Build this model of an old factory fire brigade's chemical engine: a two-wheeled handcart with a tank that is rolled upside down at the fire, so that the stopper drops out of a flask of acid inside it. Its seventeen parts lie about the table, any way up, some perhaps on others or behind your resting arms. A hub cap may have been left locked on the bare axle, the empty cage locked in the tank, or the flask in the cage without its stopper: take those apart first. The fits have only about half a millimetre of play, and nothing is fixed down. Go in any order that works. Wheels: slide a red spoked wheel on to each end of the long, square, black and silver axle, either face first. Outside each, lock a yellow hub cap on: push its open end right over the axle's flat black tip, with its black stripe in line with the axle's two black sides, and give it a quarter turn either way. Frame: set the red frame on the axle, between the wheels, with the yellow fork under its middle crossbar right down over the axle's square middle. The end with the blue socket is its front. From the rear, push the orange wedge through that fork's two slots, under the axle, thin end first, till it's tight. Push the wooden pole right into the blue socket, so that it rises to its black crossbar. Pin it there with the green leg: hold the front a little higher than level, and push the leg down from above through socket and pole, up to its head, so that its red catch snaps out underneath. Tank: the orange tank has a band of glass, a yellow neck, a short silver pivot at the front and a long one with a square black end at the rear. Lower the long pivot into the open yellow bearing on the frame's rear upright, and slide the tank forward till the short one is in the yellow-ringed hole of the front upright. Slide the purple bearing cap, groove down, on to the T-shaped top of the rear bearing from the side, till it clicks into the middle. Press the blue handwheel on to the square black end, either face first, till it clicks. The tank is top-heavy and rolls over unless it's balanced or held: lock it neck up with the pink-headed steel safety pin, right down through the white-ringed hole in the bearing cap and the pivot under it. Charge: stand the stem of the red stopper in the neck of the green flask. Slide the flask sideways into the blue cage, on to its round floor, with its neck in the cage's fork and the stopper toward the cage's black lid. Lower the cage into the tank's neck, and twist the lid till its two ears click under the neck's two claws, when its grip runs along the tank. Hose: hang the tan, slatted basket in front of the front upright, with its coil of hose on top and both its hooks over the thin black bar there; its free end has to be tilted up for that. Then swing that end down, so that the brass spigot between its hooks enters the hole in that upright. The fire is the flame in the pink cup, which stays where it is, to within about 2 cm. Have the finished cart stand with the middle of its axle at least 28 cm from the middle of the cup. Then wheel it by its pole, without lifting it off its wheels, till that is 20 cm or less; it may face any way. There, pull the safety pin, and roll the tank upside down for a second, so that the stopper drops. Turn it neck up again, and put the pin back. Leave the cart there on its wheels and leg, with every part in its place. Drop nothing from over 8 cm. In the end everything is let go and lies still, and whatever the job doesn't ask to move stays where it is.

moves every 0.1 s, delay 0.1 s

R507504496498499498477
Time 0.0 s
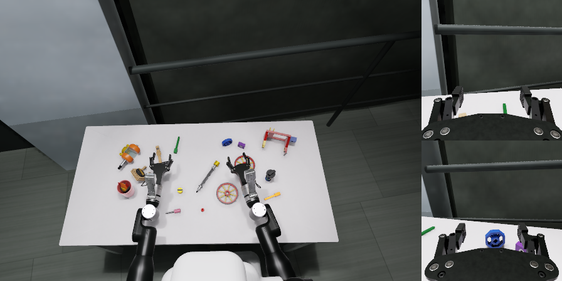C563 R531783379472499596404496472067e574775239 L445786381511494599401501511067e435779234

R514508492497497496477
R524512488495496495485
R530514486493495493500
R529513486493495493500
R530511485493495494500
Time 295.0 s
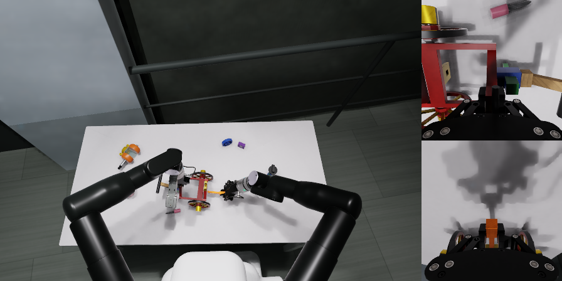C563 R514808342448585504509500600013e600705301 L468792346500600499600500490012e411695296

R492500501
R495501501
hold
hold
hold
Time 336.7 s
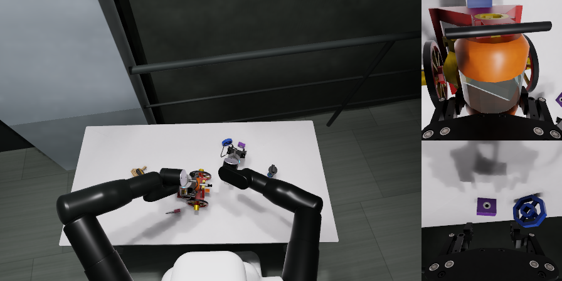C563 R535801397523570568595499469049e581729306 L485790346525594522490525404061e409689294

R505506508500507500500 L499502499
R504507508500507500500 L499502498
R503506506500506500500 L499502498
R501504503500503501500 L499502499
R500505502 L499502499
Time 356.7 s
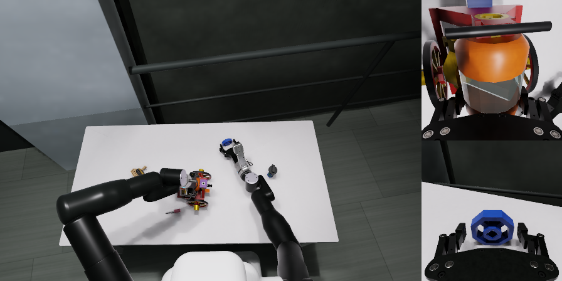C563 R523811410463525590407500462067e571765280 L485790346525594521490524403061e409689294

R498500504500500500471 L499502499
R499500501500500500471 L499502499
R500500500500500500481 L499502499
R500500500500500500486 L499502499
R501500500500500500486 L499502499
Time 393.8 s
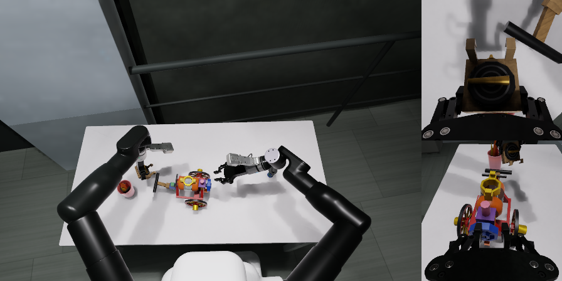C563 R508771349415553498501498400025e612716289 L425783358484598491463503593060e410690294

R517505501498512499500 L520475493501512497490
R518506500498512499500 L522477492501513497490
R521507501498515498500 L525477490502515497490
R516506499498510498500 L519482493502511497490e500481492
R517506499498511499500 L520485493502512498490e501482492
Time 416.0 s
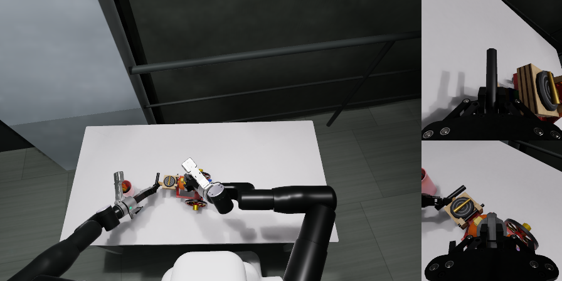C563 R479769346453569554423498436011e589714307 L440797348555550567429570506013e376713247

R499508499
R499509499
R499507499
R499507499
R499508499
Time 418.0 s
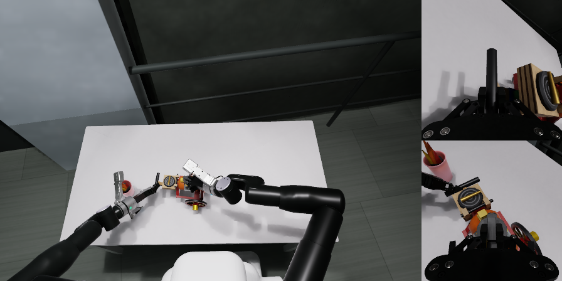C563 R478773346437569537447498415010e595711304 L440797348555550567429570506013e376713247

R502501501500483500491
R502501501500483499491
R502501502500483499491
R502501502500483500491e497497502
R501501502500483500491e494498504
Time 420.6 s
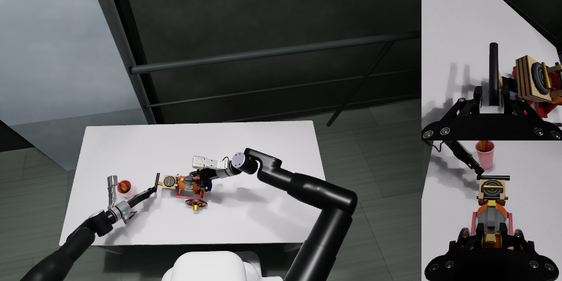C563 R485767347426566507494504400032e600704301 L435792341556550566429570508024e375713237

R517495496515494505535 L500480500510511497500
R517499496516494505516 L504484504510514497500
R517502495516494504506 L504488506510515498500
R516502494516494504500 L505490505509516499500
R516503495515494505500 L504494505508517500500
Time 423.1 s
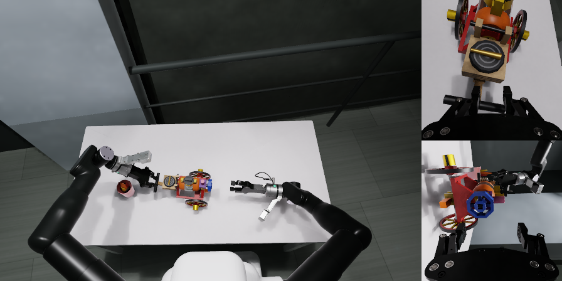C563 R524783342400500509500600500067e613727284 L442784347562578488496518598027e390702279

R501503500 L504501502506509516500
L504502502506508517500
L504502502506508517500
L504502501506507516500
L503502501506505517500
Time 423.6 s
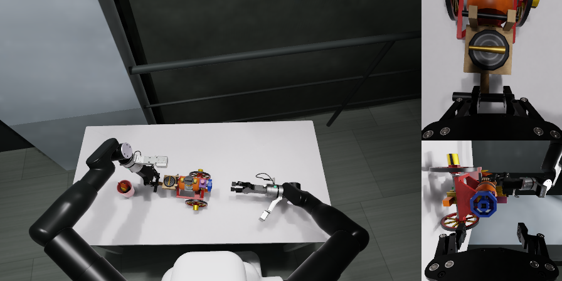C563 R524784342400500510500600500067e612729283 L443785348534594491506508600027e394694283

L503503501506504518500
L504503501506504518500
L503506501505503515500
Re500506497 L502508500504502512500e509500508
Re500506496 L501508499503502509500e506504507
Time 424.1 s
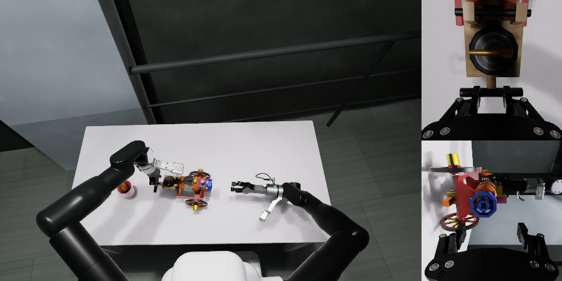C563 R524784342400500509500600501067e612730283 L442788350504600500509500600027e400689287

L505508497501501504500
L503508499500501502500
L501508499500500502500
L501507499
L500505498
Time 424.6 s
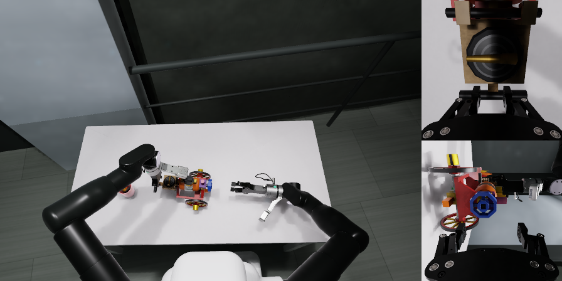C563 R524784342400499510499600501067e613731282 L444791350500600501509499600027e402690289

L500503498
hold
hold
hold
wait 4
L500504500
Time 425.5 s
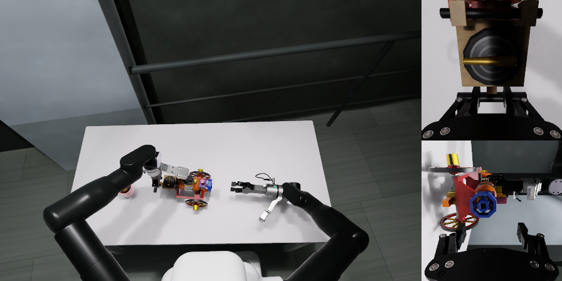C563 R524784342400499510499600501067e613731282 L444792350499600500509500600027e402691290

L500509500500501500500
L499511500
L499510500
L500508500e496511500
L500508500e496512500
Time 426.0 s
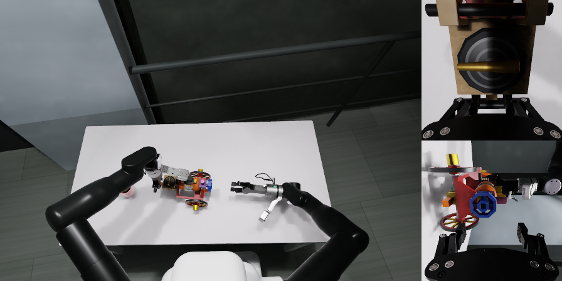C563 R524784342400499510499600501067e613731282 L443796350499600501511499599027e402693290

L501508499
L500507500
L500505502
L500502501501500499472
L501500501501500499472
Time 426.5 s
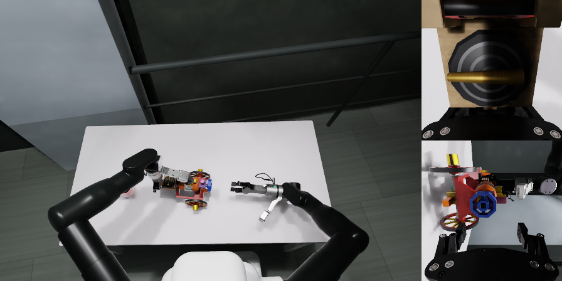C563 R524784342400499510499600501067e613731282 L443800350499600501510499599016e402696291

L501499500500500500484
L501499501500500500487
L501499501500500500487
L500499501500500499487
hold
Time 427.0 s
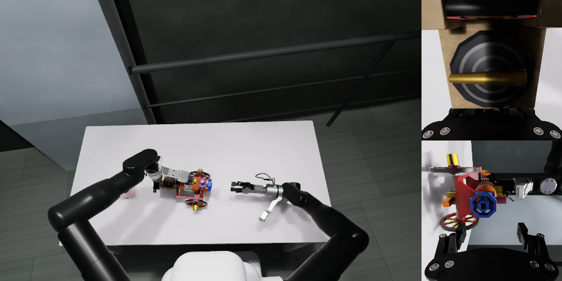C563 R524784342400499510499600501067e613731282 L443800350499600501511499599013e402696290

hold
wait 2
L501498500500500501490
L501497499500500502490
L499495502500501504490
L496493505501503505490
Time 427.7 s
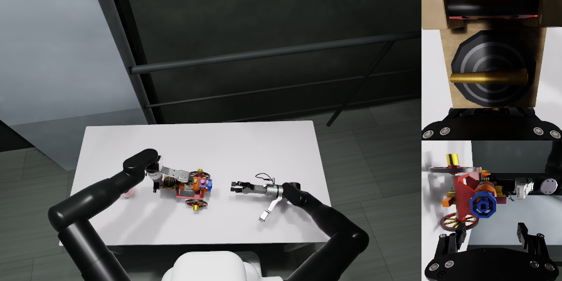C563 R524784342400499510499600501067e613731282 L444799350497600500511500599014e402696291

L488494511501506504490
L482497516500508502490
L478499519500508501490
L478499520501508501490e498506500
L478500520500508501490e498508500
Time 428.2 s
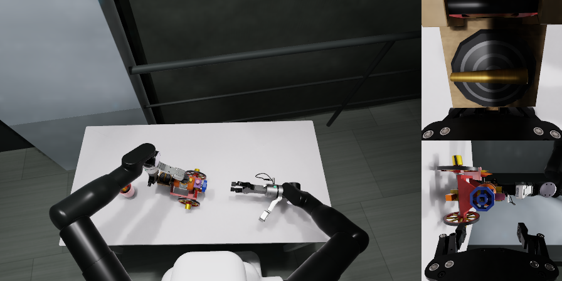C563 R524784342400499510499600501067e613731282 L436797357494600502525499597014e404695292

L479501520500508500490
L478501520500507500490
L478500519500506500490
L476501518500504501490
L476501518500504501490
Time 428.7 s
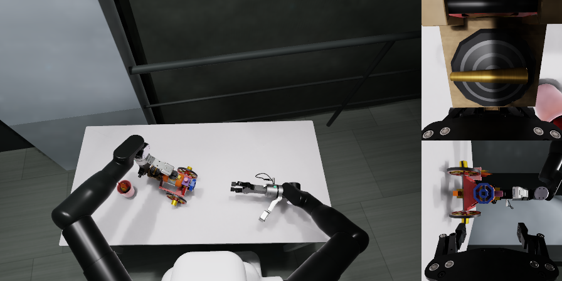C563 R524784342400499510499600501067e613731282 L425797367495600503538500593014e405699293

L475501517500503500490
L474501516500502500490
L474501514
L478500511
L483500508
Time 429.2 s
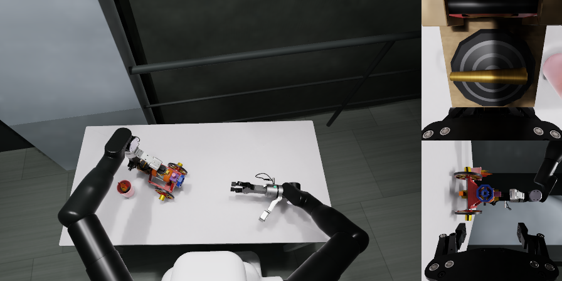C563 R524784342400499510499600501067e613731282 L413797374495600503541500591014e407702295

L487501506
L489501505
L491501505
L492501504
L495501503
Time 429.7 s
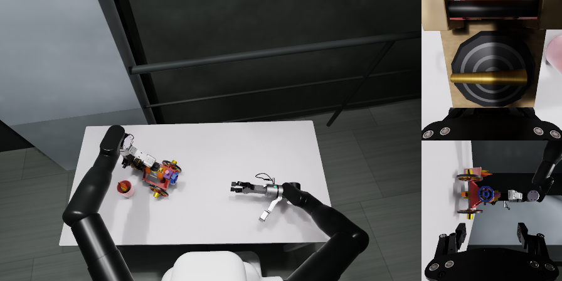C563 R524784342400499510499600501067e613731282 L408797376495600503541500591014e408704296

L496503502499500498490
L497505502498500497490
L497505501
L499504501500500498490
L500503500499500498490
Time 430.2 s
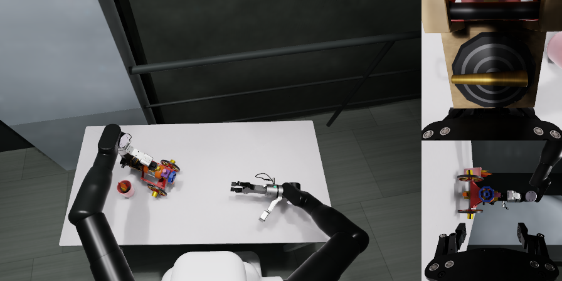C563 R524784342400499510499600501067e613731282 L406799377498600501542500591014e410707297

L500502500
hold
hold
hold
L500501500500500500514
L500501500500500500509
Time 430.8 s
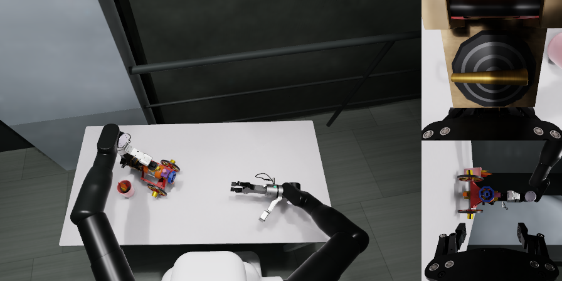C563 R524784342400499510499600501067e613731282 L406799377499600500541500591015e411708298

L500501500500500500506
hold
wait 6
R491501502 L500495500
R482503504502501501500 L500489499
R470502505503503502500 L500481500
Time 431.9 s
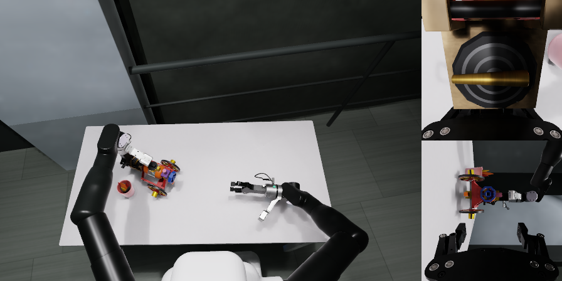C563 R521785343401499510500600502067e611732283 L407798376499600500542500591022e410707298

R464503505503503501500 L499476501
R465502504503502502500 L499476501
R465501505502503502500 L500475501501500500508
R464502506501504501500 L500474501500500500508
R463500505501504502500 L501474502500499500505
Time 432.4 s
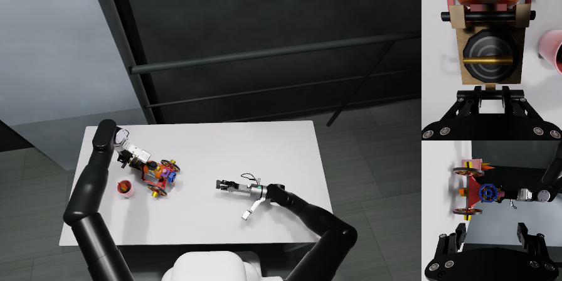C563 R505787346402498517499600506067e606737286 L406788376499600499542501591028e409702296

R462500504501505502500 L502475502
R461501504500505502500 L504475500
R462500503499505502500 L505476499
R462499504498506501500e485517500 L513477495502498498500
R461499502498506501500e484518499 L522479492502496498500
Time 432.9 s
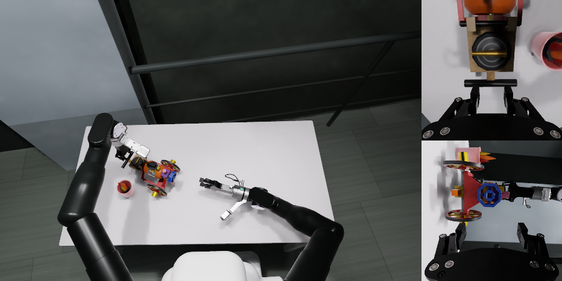C563 R487788349404497527499600507067e599744288 L409777375499600500539500592029e407695294

R463498502497506502500 L525480490502497498500e494478490
R464500501496505501500 L529482489501497498500e496478491
R466499502497505501500 L527483487501495499500
R466499502497505501500 L531485487501495498500
R478499500497503501500 L520489492501498498500
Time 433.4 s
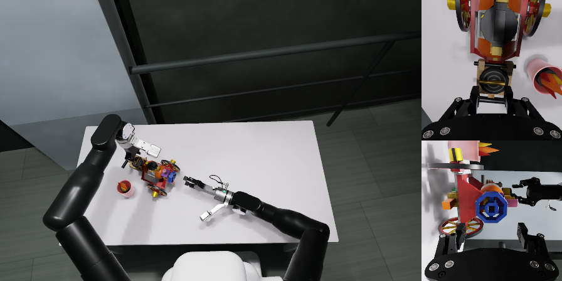C563 R470788351407499538499600502067e591750288 L424770369503600502531497595029e404687290

R486498500 L521490492501497498500
R490499503 L526489489501494499500
R488499504499501500500 L534487487501495498500
R492499504 L522490492501497499500
R496498502 L521494491500496500500e506488499
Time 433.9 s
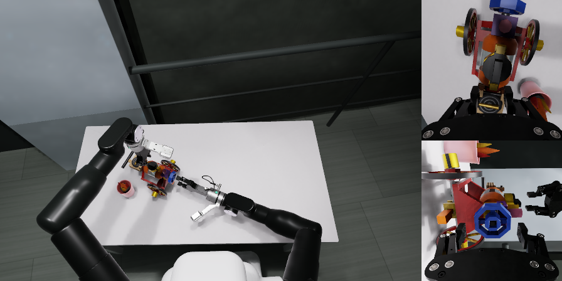C563 R464788350408499538499600499067e587752289 L435766365505600503524496597029e404683288

R499499502 L527496487499492500500e509486500
R500499502 L529496485499493501500
R500499502 L518497491500496501500
R500499502 L513503493500496501500
L512507493500494502500
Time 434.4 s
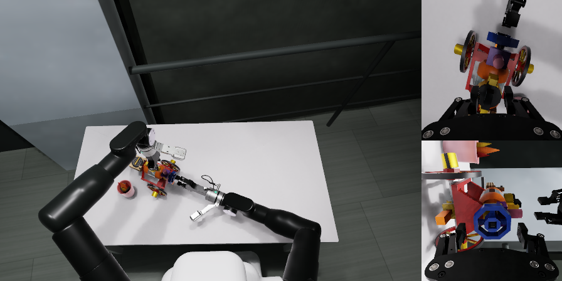C563 R464788351408499539499600499067e586752289 L446765360504600502512497599029e407679288

L513508492499495502500
L511507493499496501500
L509506495499496501500
L506503497e506497503
L504504499
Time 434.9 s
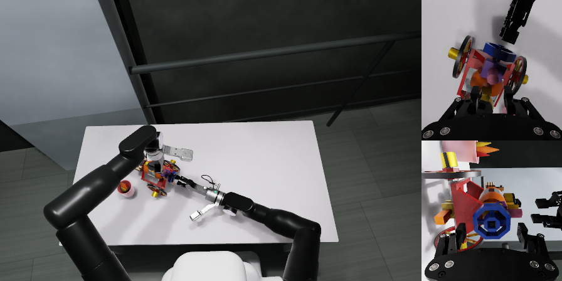C563 R464788351408499539499600499067e586752289 L451769357502600500504499600029e409679290

L499505500500499501500
L500506499
L501508499500499501500
L501507499
L501504498
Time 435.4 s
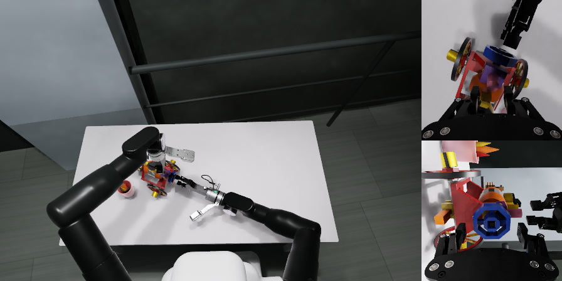C563 R464788351408499539499600499067e586752289 L451772357501600501503499600029e411680291

hold
hold
hold
R496500502500501500500 L500505499499499500500
R492499504 L500509499
R490500504 L499511500
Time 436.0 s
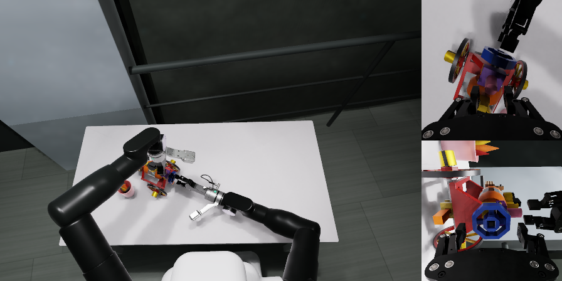C563 R463788352408499540499600499067e585752290 L451774357501600500503500600029e411681292

R491500505 L499510500
R492500504 L499508500
R493500502 L499507500
R493501502 L499507500
R493501503 L499507500
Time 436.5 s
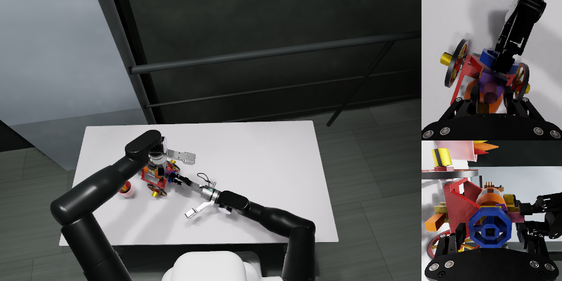C563 R459788354408499540499600500067e581753291 L452778357501600500503500600029e411683292

R494500502 L499506500
R497500501500500500471 L499504500500500500470
R499501500500500500471 L499501500500500500470
R500501500500500500481 L499500501500500500482
R500500499500500500486 L499500501500500500485
